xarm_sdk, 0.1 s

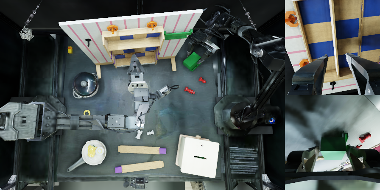R 296 -278 32, -65 36 -67, -70 -62 35, 59. L 198 19 289, 99 3 -12, -13 3 -99, 30. Camera 15 -2 855, 11 -1 -99, 0 -100 1
right.set_servo_cartesian([296.0, -278.4, 31.8, 152.6, 41.3, -67.5])
right.set_gripper_position(850)
left.set_servo_cartesian([198.0, 18.6, 289.0, -97.2, 1.7, -88.2])
left.set_gripper_position(436)

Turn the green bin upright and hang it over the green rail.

right.set_servo_cartesian([289.7, -274.4, 32.7, 152.4, 41.7, -67.0])
left.set_servo_cartesian([197.9, 18.6, 289.1, -97.2, 1.7, -88.1])
left.set_gripper_position(432)
